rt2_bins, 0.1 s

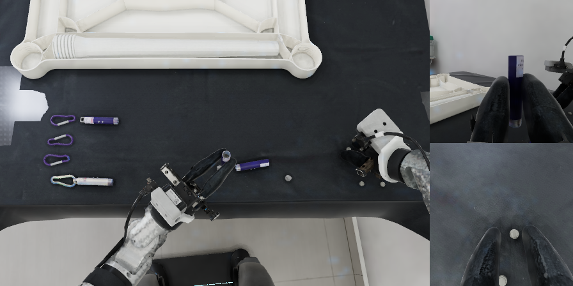R 299 -297 18, 46 34 -82, 57 -82 -2, 19. L 277 -49 132, 55 -76 35, -81 -58 1, 12. Camera 149 -8 719, 26 -5 -96, -11 -99 3

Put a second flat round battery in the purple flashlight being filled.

0 128 128 127 128 128 128 190 128 128 128 128 128 128 255
